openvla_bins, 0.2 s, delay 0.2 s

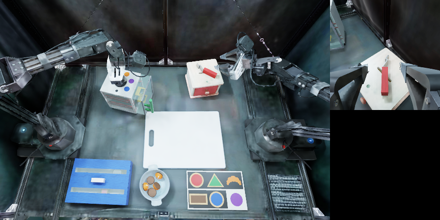R 233 -205 819, -73 -22 64, 53 -77 35, 45. L -191 -130 807, 1 42 91, -9 -90 42, 35. Camera 878, -1 -42 -91

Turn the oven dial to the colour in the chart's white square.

128 128 128 128 128 128 188 128 118 110 128 128 128 144
